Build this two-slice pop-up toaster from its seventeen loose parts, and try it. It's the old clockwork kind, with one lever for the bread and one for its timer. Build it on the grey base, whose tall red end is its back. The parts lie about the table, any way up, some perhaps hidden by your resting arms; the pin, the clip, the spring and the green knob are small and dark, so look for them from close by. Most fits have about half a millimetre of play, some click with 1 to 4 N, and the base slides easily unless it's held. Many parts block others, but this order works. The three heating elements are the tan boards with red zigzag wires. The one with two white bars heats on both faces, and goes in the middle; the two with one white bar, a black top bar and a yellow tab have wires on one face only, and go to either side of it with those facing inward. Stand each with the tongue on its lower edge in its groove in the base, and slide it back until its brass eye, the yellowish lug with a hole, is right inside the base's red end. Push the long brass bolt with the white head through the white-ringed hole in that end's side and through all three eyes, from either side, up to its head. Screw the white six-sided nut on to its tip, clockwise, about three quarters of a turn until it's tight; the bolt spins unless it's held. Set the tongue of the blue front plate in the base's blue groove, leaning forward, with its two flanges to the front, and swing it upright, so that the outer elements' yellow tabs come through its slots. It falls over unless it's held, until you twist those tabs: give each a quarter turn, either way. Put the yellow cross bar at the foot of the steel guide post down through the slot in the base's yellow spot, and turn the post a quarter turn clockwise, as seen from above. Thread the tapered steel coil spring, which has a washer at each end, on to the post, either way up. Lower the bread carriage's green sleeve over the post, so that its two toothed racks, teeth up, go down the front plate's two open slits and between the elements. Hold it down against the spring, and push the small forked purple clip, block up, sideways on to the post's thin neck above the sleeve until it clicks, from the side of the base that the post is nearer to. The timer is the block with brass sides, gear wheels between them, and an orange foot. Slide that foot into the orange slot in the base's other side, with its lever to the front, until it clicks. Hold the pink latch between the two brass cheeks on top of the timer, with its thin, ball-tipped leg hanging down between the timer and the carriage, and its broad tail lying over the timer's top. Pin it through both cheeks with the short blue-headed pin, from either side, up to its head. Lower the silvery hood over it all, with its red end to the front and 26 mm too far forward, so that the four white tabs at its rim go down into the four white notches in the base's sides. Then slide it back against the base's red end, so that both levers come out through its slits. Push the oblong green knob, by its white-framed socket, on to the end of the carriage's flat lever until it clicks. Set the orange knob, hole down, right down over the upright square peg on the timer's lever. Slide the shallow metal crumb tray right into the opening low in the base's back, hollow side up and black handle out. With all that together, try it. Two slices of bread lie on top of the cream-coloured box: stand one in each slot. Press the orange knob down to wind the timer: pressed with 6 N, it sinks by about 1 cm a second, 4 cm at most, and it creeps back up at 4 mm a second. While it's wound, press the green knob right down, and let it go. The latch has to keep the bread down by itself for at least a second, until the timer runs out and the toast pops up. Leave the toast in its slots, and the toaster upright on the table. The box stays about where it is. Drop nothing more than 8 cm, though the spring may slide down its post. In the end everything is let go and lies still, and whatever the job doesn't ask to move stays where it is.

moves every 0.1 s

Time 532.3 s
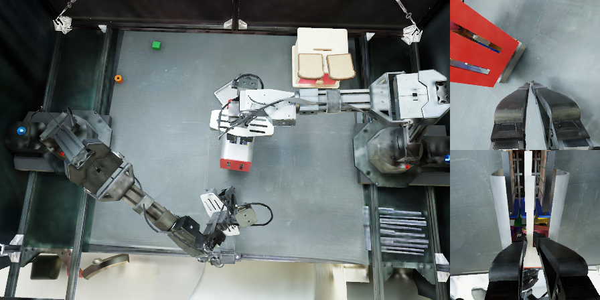C575 R504722316497600499599503486007 L500751288536557574547557433000

R500515501499501498494
R499512501
R499509500
R500508501
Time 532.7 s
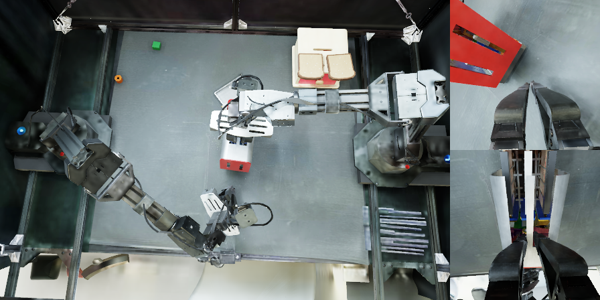C575 R504723316497600498599503486007 L500750288536557574547557433000

R500508500
R500508500
R500507500
R500507500
R500506500
R500505500
R500505500
R500505500
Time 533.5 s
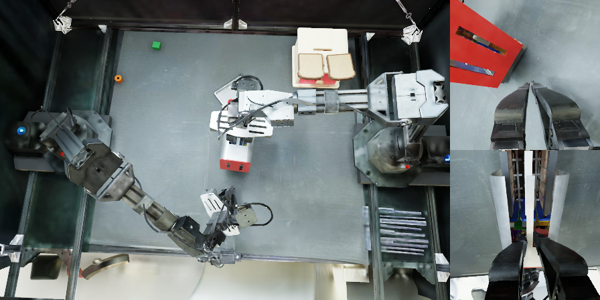C575 R503724316497600498599503486007 L500750288536557574547557433000

R500504500
R500504500
R500503500
R500502500
R500502500
R500502500
R500502500
R500502500
R500502500
R500502500
R500502500
R500502500
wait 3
R499503500
R499504500
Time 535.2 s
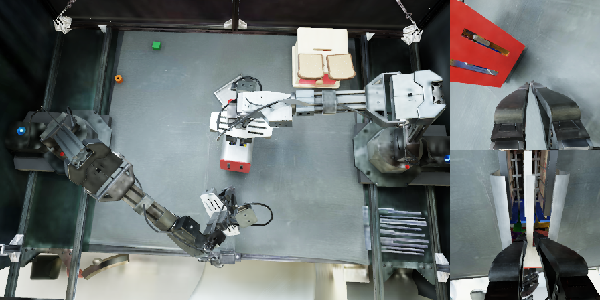C575 R504725316498600498599501486007 L500750288536557574547557433000

R499504500
R499504500
R499506500
R500507500
